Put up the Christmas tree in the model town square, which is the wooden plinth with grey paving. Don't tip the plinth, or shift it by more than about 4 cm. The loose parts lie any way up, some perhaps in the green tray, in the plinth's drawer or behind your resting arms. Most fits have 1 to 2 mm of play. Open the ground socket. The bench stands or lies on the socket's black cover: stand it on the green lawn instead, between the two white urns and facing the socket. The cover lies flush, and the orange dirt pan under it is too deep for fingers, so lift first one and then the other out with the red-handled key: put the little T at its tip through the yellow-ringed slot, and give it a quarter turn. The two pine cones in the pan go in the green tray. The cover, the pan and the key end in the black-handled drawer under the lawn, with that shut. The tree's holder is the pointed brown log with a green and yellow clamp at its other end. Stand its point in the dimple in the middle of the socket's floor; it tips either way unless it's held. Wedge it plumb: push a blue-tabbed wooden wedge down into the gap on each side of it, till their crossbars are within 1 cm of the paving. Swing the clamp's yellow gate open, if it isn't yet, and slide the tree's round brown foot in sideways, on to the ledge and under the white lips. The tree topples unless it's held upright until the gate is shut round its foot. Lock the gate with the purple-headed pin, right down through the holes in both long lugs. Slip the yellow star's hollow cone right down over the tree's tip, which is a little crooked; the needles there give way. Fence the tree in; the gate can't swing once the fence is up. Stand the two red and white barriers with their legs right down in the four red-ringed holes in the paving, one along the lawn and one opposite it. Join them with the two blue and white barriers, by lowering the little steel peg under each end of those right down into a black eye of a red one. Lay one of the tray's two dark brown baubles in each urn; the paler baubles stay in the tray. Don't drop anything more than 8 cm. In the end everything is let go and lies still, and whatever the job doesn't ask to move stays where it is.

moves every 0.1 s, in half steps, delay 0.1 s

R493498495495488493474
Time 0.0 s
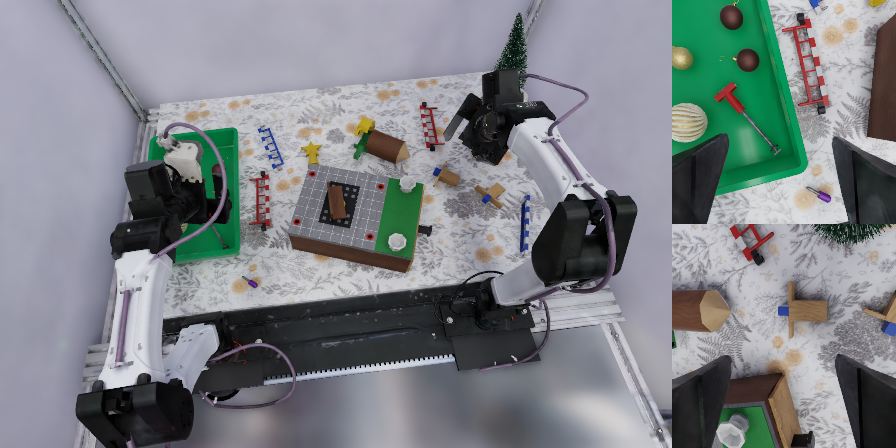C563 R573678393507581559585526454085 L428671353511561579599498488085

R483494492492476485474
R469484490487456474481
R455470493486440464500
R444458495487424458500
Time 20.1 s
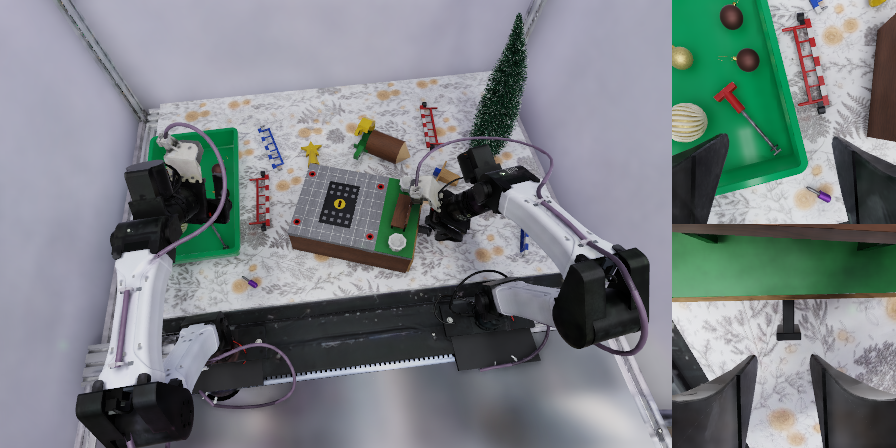C563 R553703349451586512523499597044 L428671353511561579599498488085

R485528510502506496500
R497514506500508496500
R504504504501508494500
R505500505501508494500
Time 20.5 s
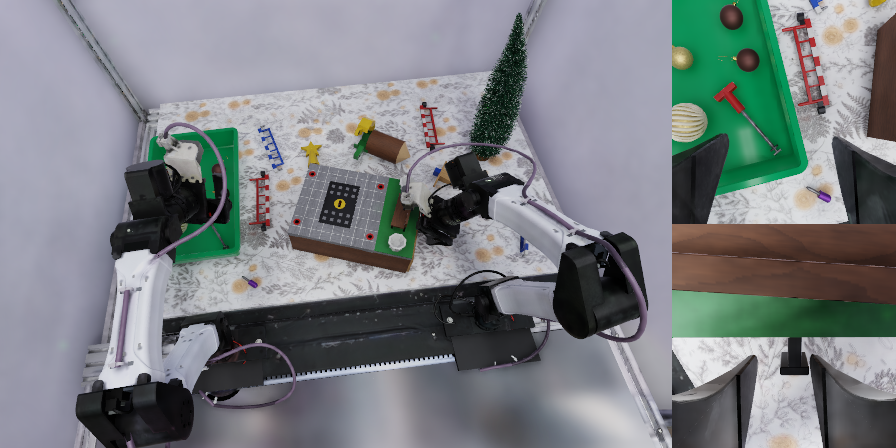C563 R550706349450586512523500597044 L428671353511561579599498488085

R508500503501506494500
R508502503501506494500
R508502503501506494500
R508502503501506494500
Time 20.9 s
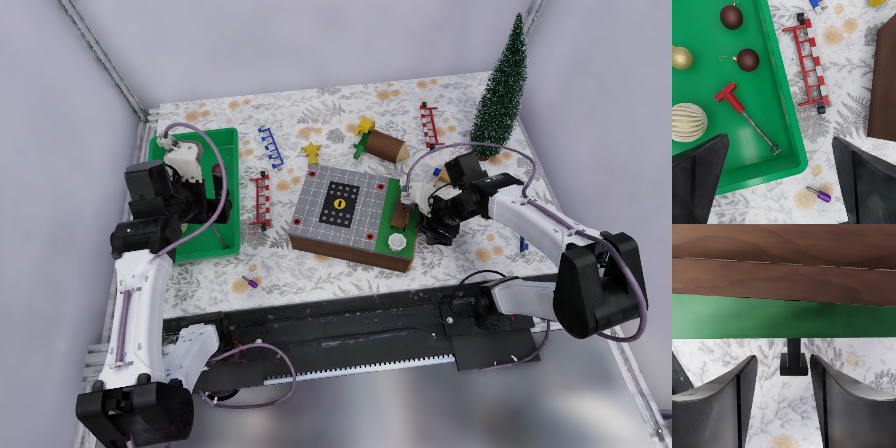C563 R550706349450586512523500597044 L428671353511561579599498488085

R506500503501506494500
R504500502
hold
hold
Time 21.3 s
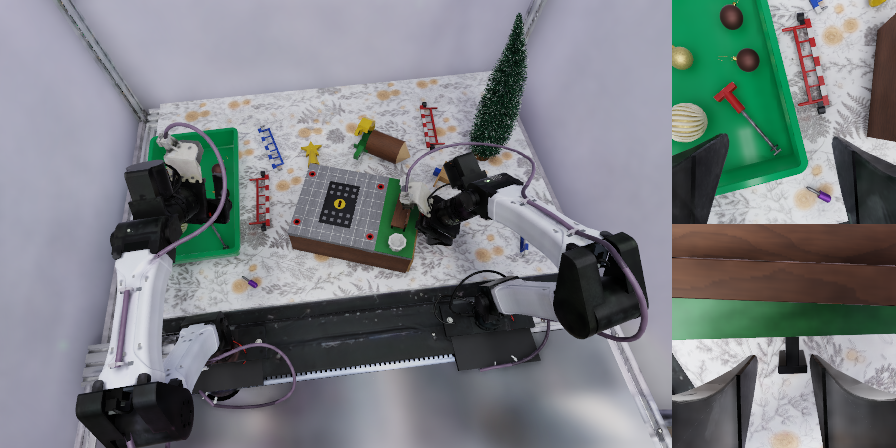C563 R551707349453587513525500597044 L428671353511561579599498488085

hold
R500498502502498502460
R500498502502498502460
R498498502502498502468
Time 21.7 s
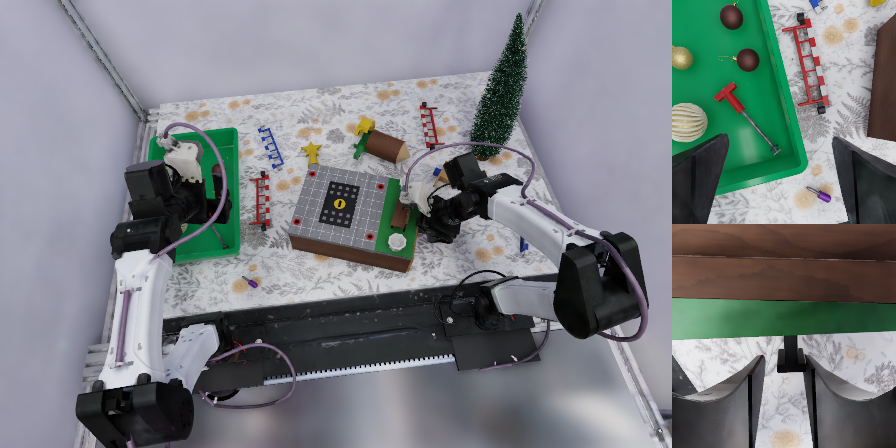C563 R551707350454588514526498596020 L428671353511561579599498488085

R496498496498498504481
R498498496498498504481
R496498496498498502480
R523500479494494503490
R547504461492490503490
R570502454492488503490
R583502449492490501490
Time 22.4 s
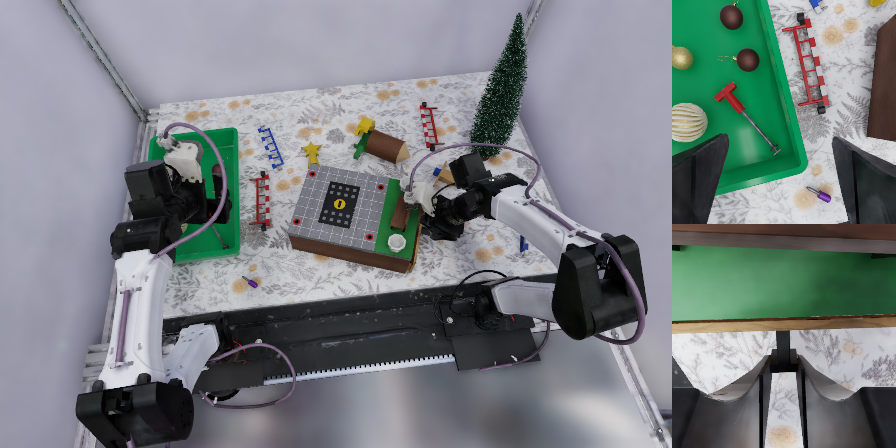C563 R557707349452587513526499597020 L428671353511561579599498488085

R581502449494490501490
R578500451494488501490
R576498455496490502490
R574498456496490502490
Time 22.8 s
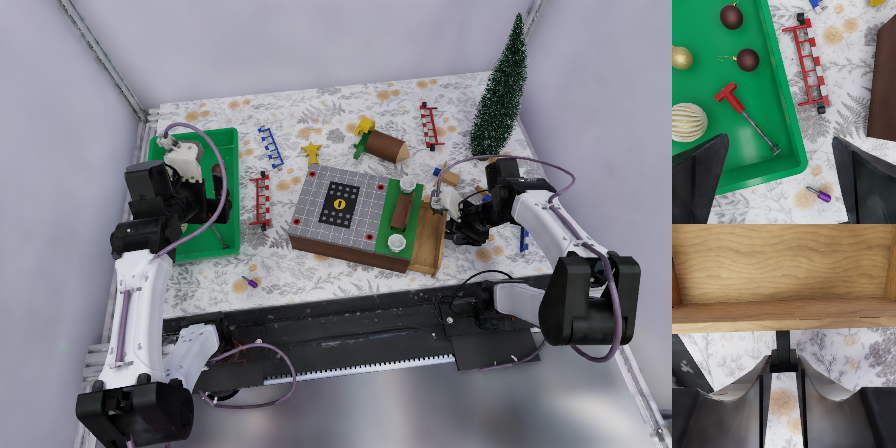C563 R570707346452587514526499597020 L428671353511561579599498488085

R571498458494492501490
R569498462494492499490
R556498468492492499490
R545496473492494499490
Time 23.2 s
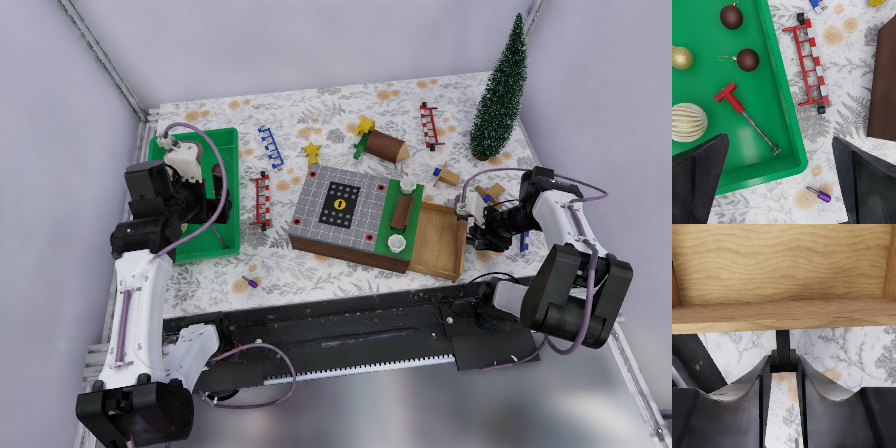C563 R581707342452586515527498596020 L428671353511561579599498488085

R528496483494494497490
R517496490496496498490
R509496493496496498490
R509496493496496498490
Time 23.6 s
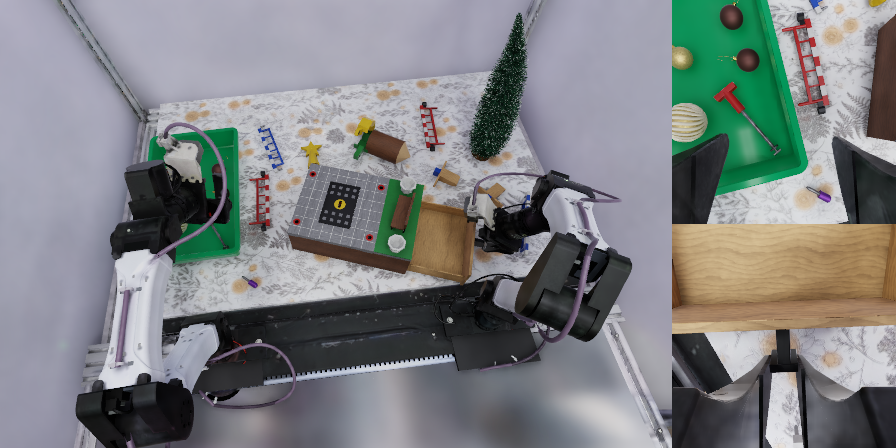C563 R583707342451586515527498596020 L428671353511561579599498488085

R509496493496496498490
R507496493496496498490
R507496493496496498490
R507496493496496498490
R507496493496496498490
R505496495496496496490
R505496495
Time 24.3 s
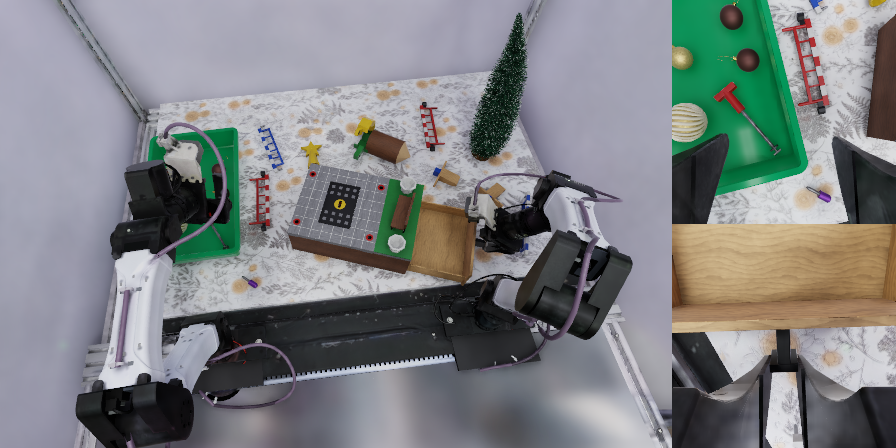C563 R584707342451586515526498597020 L428671353511561579599498488085

R505496495
R505498495
R502498498
hold
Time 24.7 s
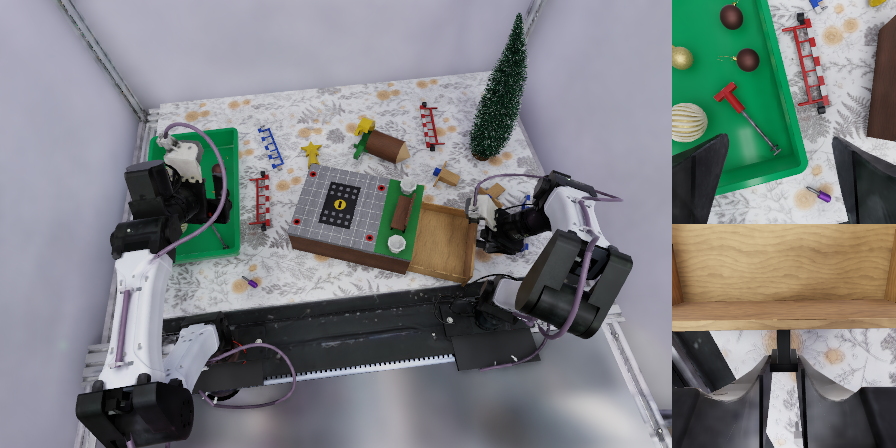C563 R584707341452587513525499597020 L428671353511561579599498488085

hold
hold
R498498496498500502520 L490516499484492496476
R495500493498498502520 L480534500471484493476
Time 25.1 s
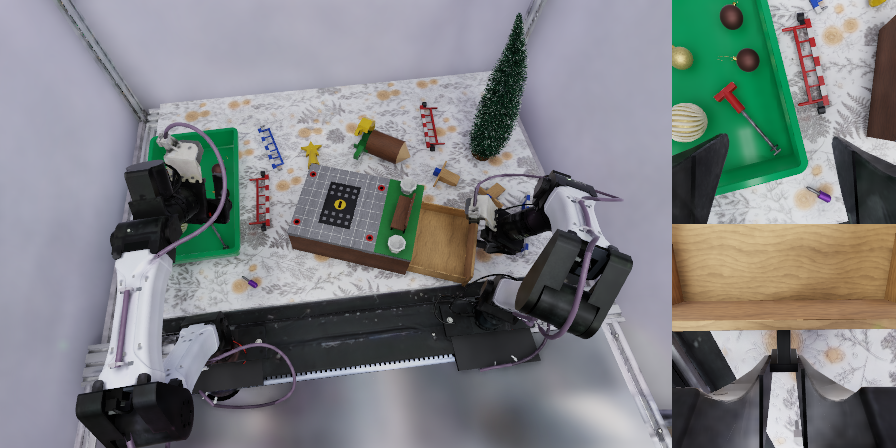C563 R585707341452587513525499597020 L428671353511561579599497488079

R501488490498498502519 L465552508447472488482
R505482489 L452556516435462486500
R518460488499502506500 L443558521423454485500
R529442491499504506500 L441560519420450482500
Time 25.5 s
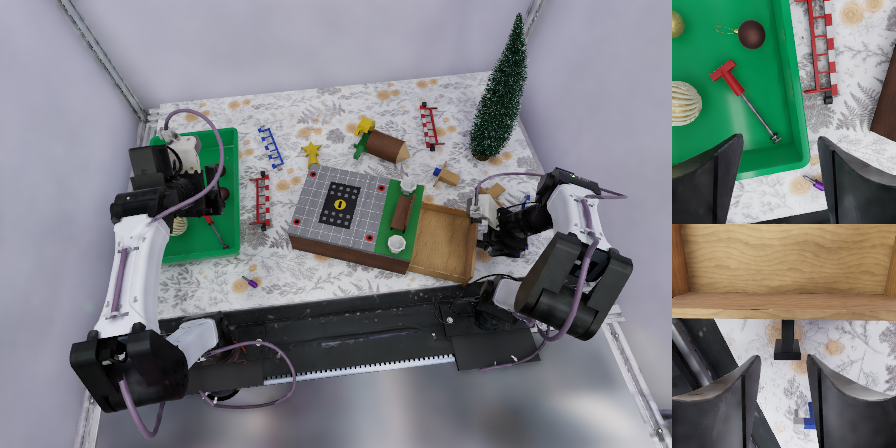C563 R587702340454588512523499597039 L422680358507581558599489502062

R506420515505532513500 L442554515418450482500
R475406537510558519500 L442556511415450484500
R447400558513582528500 L447558506411450483500
R429392574518598532500 L450558498407452483500
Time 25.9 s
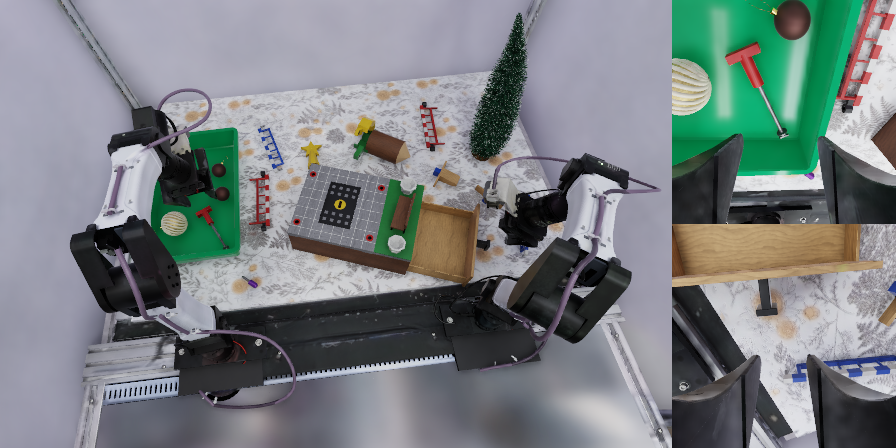C563 R590688344459588525539492592039 L413690367505597525595487529062

R422388583521604541500 L452554498413454484500
R423386592525608547500 L454548497419458484500
R428388594526604549500 L464534494435466488500
R436384597529602548500 L473522491449472490500
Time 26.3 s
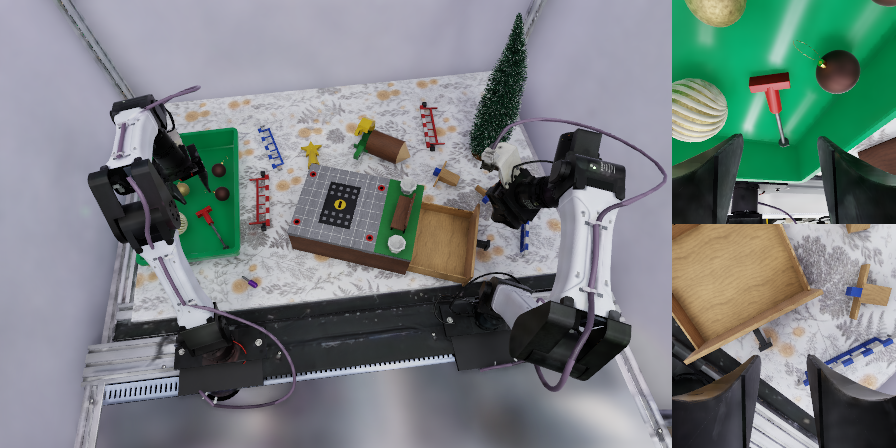C563 R579672350465580548572490569039 L404702377510599494586494551062

R447400590525588541500 L488504478464482494500
R458416582524576535500 L497490473476490495500
R480448566517556528500 L502484468482494496500
R493472556514538520500 L501484472486496498500
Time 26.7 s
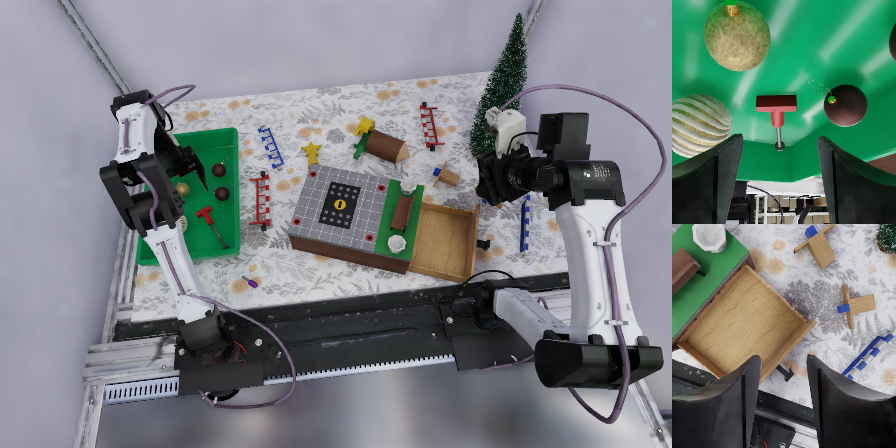C563 R572660356474573563590495543039 L402704378513598486583497556062

R498484548512524516500 L501488474488496499500
R497486546513514512500 L501490474488496499500
R495486544515510510500 L501490474488496499500
R493486543515506510500 L499490474488498499500
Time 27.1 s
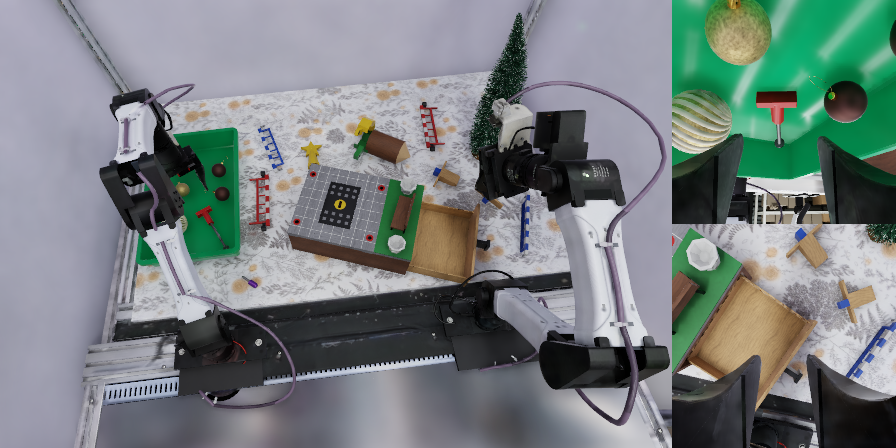C563 R572659357477573565594498534039 L402704378513598486582497556062

R493488541515504508500 L499492476488498499500
R494490536511502505500 L500492482492498499500
R495494528510500503500 L499496490
R496498518508498501500 L500498496
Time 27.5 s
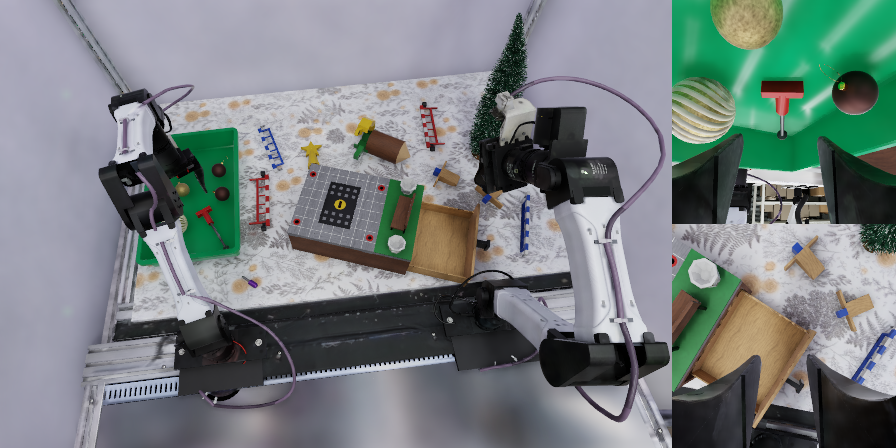C563 R572658361478569569595500531039 L402703375514597481582499558062

R497500510506498501500
R498500504
R498496500
R498496498
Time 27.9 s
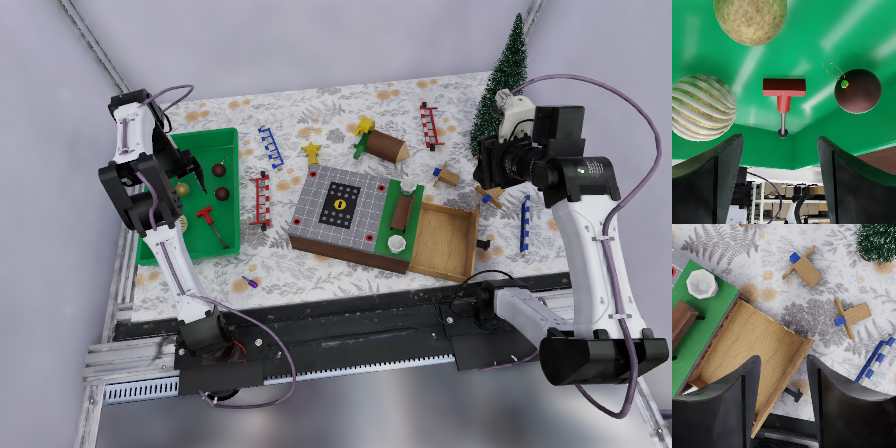C563 R572658362477568570595499531039 L402703375514597481582500558062

R498498496
R498498496
R500500496
hold
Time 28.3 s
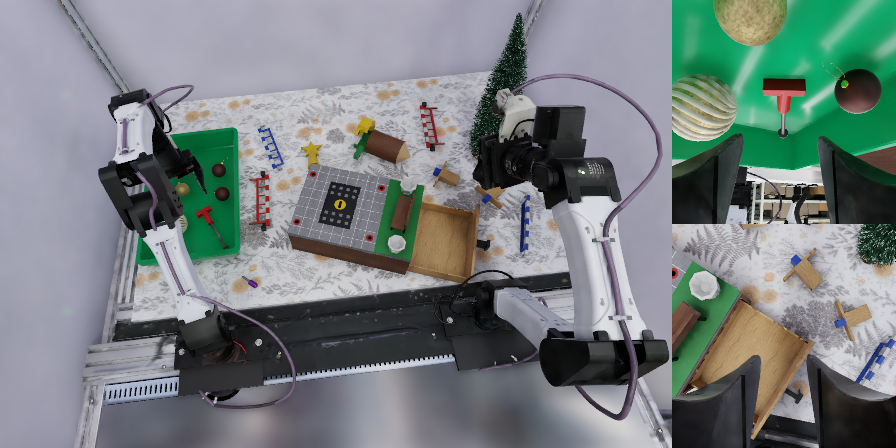C563 R572658362477567571595499532039 L402703375514597481582500558062

hold
hold
L500498504
L508508499496504498500
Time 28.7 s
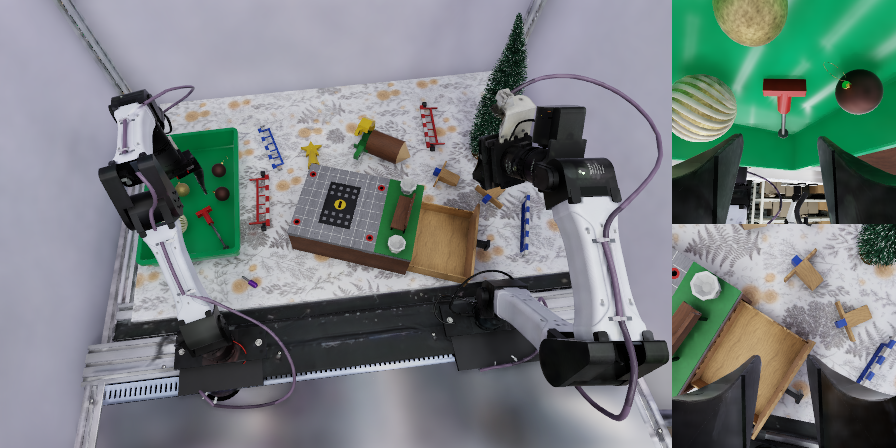C563 R571658362477567571595500532039 L402703375514597481582500558062

L517520496490508497500
L514540504496508500500
L511562513502504500500
L511576507
L512572503
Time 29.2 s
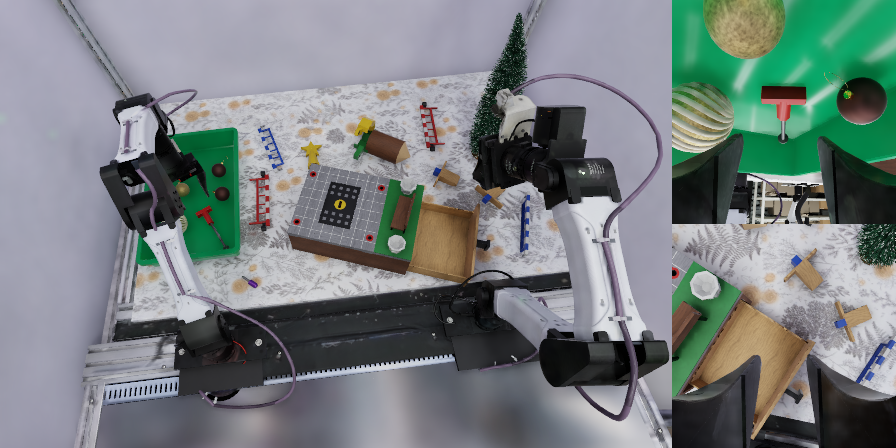C563 R572658362477567571595499532039 L403709374514597479582500557062

L510556501504502500500
L510540501504502500500
L509514505504504500500
L510498503502504500500
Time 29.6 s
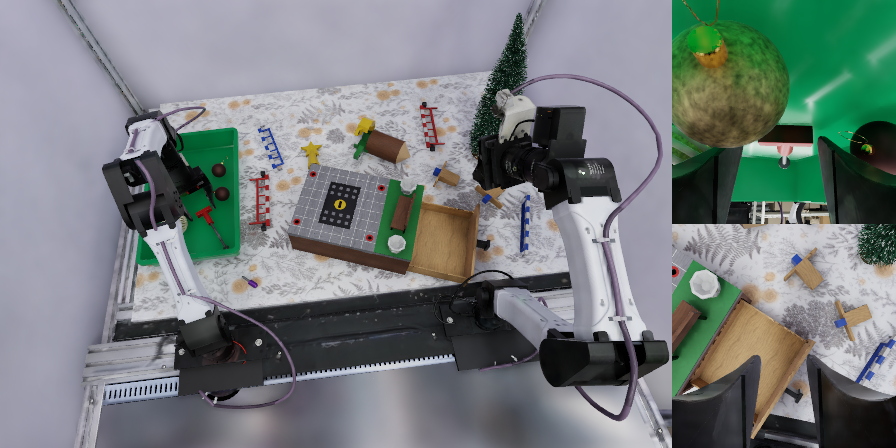C563 R572658362477567570595499532039 L404718372515596477582501557062

L508490503
L508490503
L508490503
L508490503
L508490503
L506490503
L506490501
L504490500
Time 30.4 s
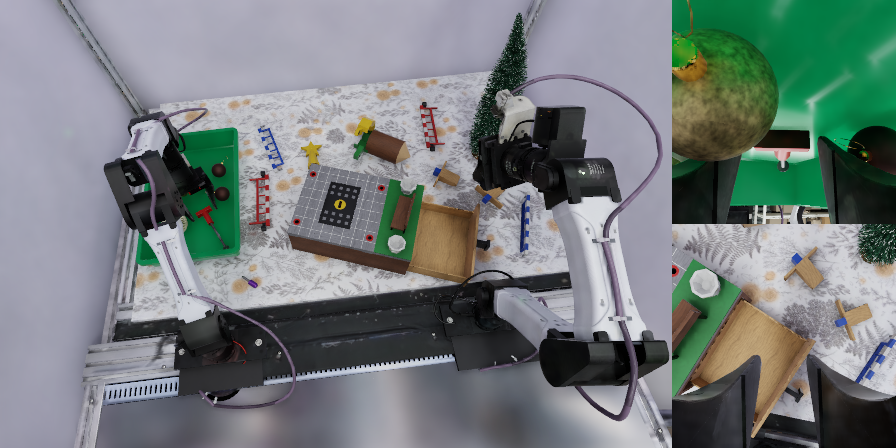C563 R572658362477567570595499532039 L405718372515596477583501556062

L502490500
L500492500
L500492500
L500496500
